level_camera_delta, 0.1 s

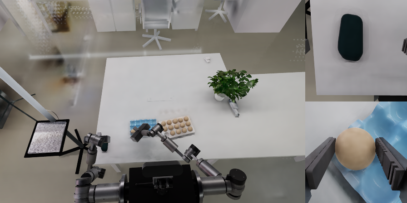R -161 1334 581, -51 76 39, 62 1 79, 38. L -382 1250 462, -2 96 28, 100 1 5, 92. Camera 1393, 0 83 55, 100 0 0

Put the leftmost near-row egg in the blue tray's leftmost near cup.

R500507499500500500494 L502500501500500500500
